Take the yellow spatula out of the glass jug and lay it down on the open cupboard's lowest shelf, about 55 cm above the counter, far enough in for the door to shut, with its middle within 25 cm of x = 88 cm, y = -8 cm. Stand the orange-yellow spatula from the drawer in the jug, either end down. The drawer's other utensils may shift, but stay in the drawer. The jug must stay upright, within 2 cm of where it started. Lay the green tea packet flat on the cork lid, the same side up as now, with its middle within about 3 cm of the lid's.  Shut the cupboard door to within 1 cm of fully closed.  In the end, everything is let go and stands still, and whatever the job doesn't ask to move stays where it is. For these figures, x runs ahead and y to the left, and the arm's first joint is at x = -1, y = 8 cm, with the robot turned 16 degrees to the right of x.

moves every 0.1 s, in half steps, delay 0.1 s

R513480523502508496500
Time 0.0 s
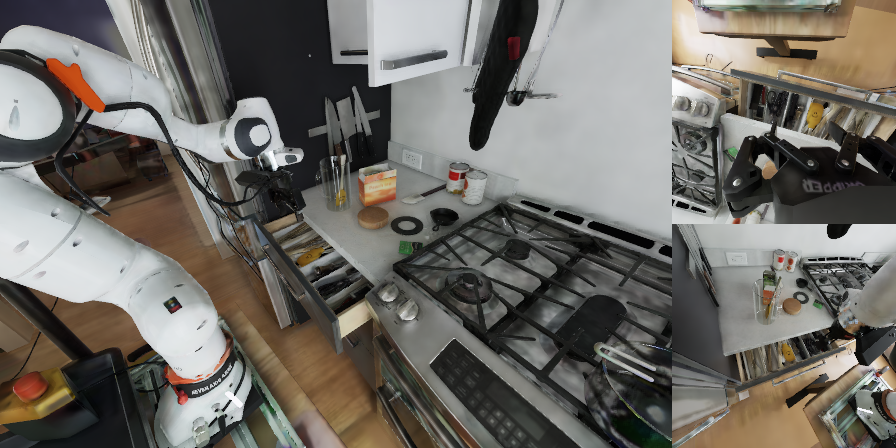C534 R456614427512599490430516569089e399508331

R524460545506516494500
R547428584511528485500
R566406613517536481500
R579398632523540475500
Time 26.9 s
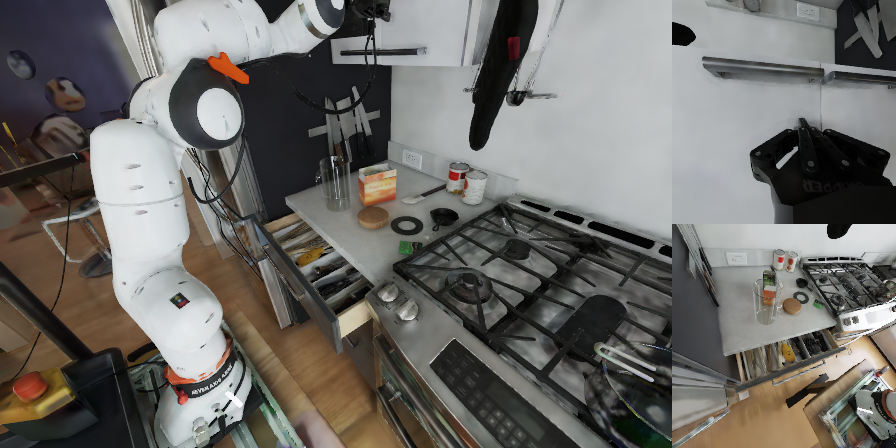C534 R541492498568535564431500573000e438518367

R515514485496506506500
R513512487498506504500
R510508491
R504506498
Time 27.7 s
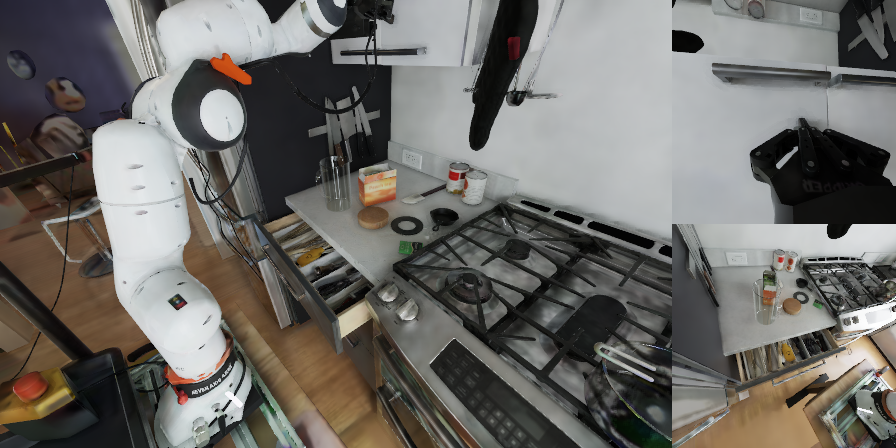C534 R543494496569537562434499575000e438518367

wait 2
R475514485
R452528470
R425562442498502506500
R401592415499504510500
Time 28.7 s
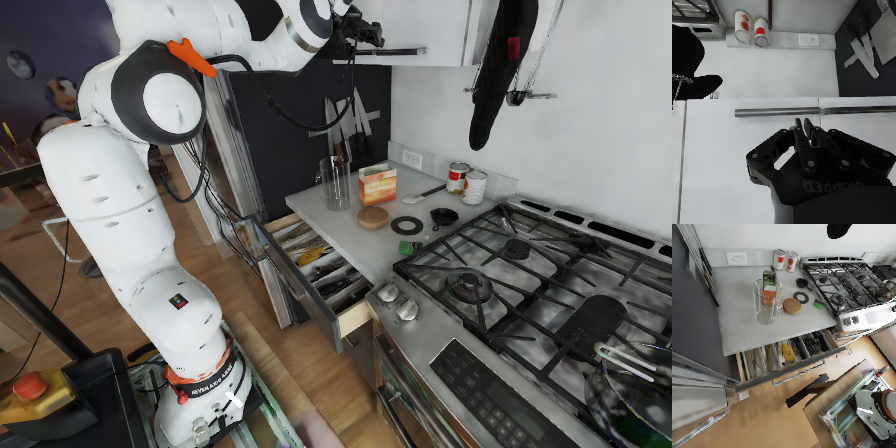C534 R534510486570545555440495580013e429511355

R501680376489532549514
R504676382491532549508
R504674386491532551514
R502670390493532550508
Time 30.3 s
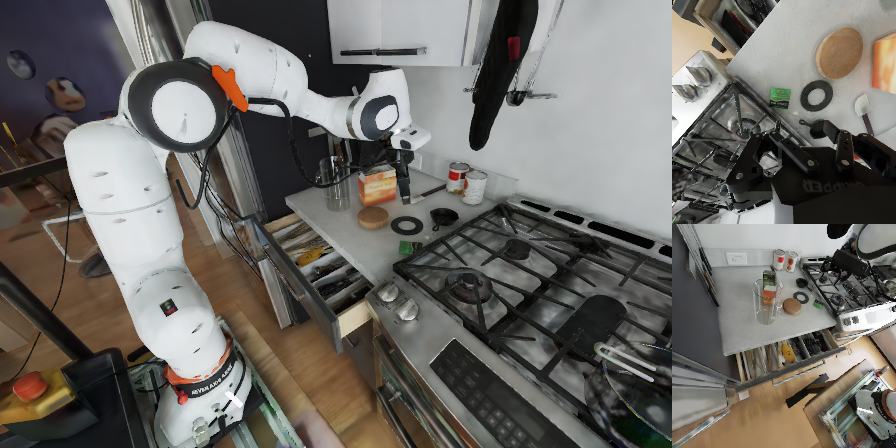C534 R544608428516599503516495599076e440515357

R508650464497520528506
R505644476499514522500
R503624490503510514500
R506606500504506508500
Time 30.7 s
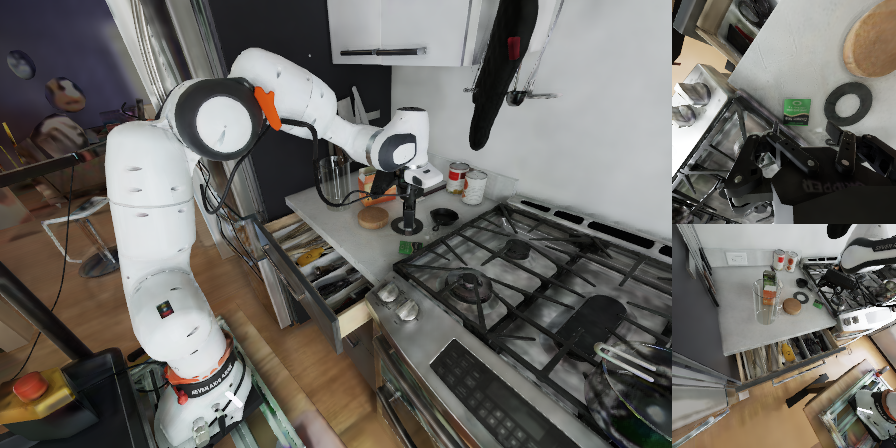C534 R545631421502600498526502596083e449521362

R506568504506504502500
R506534506506502500500
R504510506508502500500
R504498506508502500500
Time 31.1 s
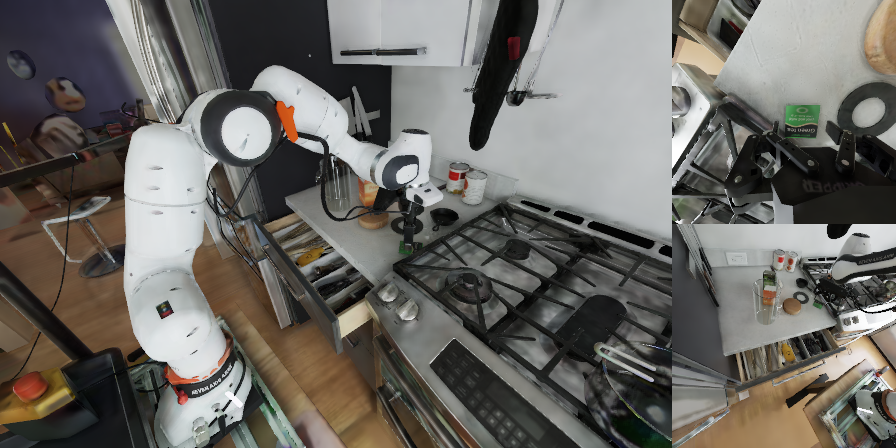C534 R545642421499600497528503596083e454525365

R502496504508502500500
R500498502508502500500
hold
hold
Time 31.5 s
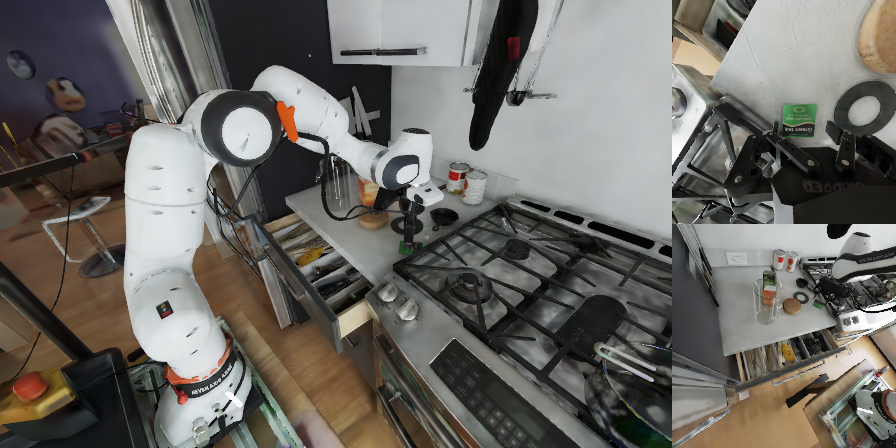C534 R546642422499600499529501596083e454525365

R496502494
R494502494
R494500494
R494498496
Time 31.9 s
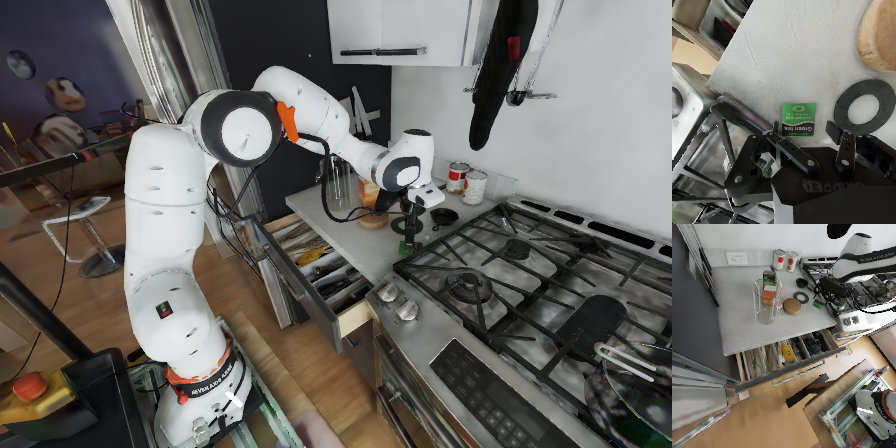C534 R547642422500600501529500596083e454525365

R494496498
R496494498
R496496500
R498498500
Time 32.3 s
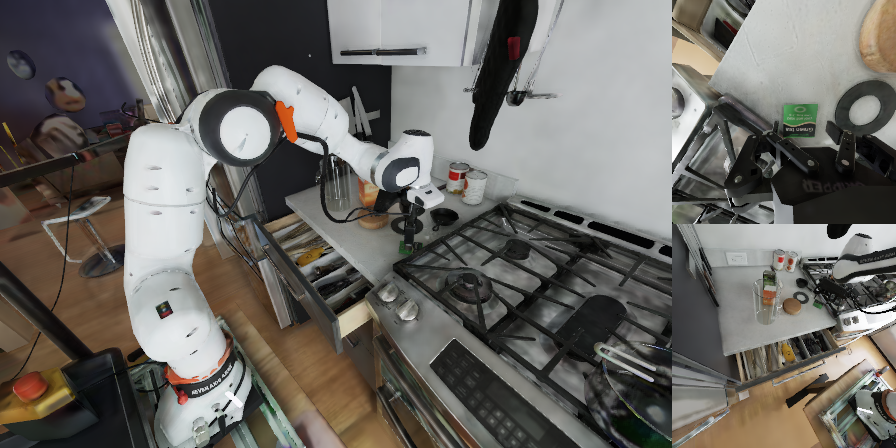C534 R546642421500600501529500596083e454525365

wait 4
R502506502
R504512502
R504516500
R506520502
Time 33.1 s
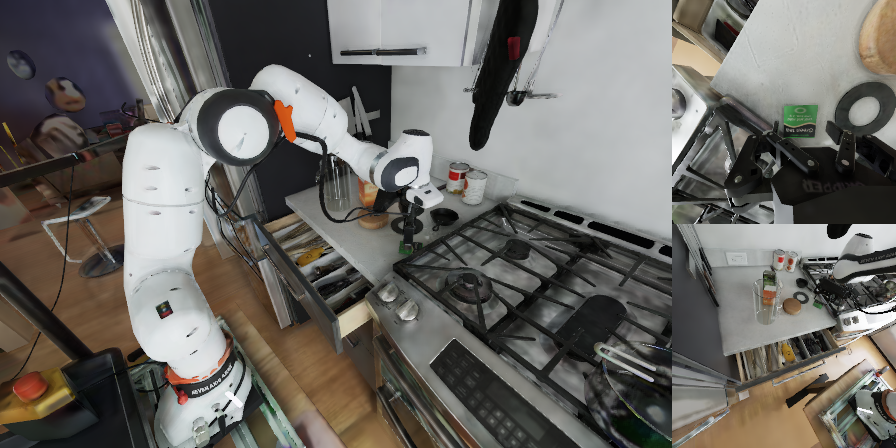C534 R546642421500600501529499596083e453524365

R508524502
R508524504
R510528503
R510530503
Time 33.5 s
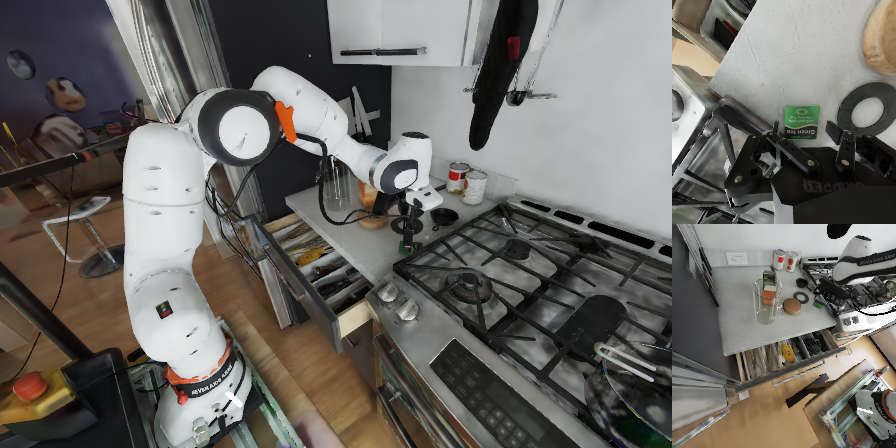C534 R545644421500600501529500596083e454525365

R510528505
R510530505
R510528505
R510530505
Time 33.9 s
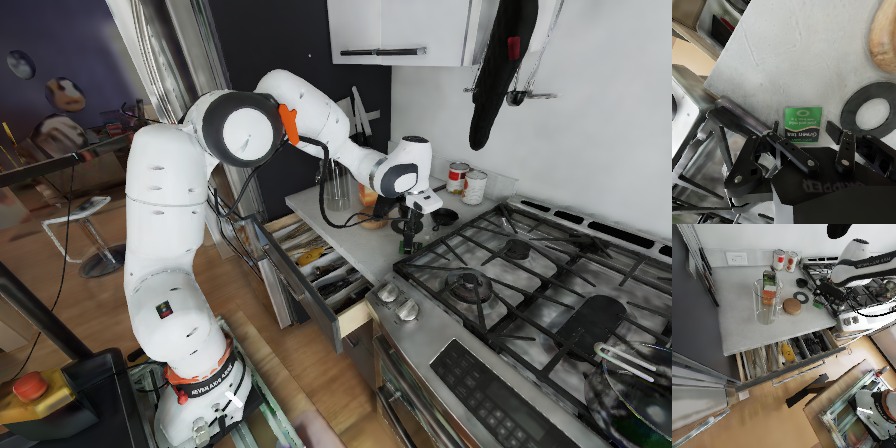C534 R545646421500600500529500596083e454525365

R508530506
R508530506
R508530506
R508530506
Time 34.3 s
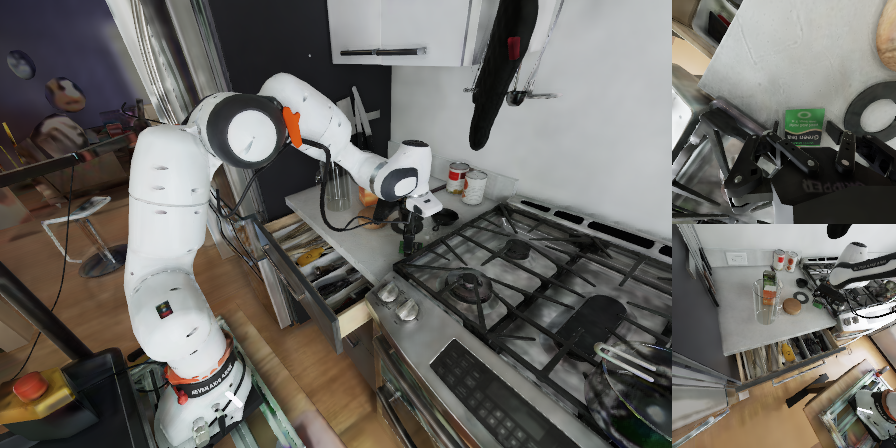C534 R546649421500600500529500596083e455527366

R508530506
R506532506
R500500500
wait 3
R500500500500500500460
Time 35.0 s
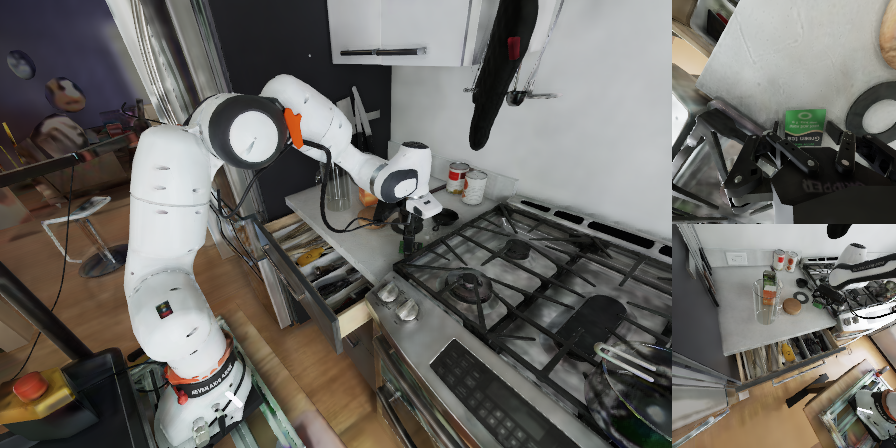C534 R546650421500600500529500596083e456527366

R500500500500500500460
R500502500500500500460
R498508498498500502460
R498512494498500502460
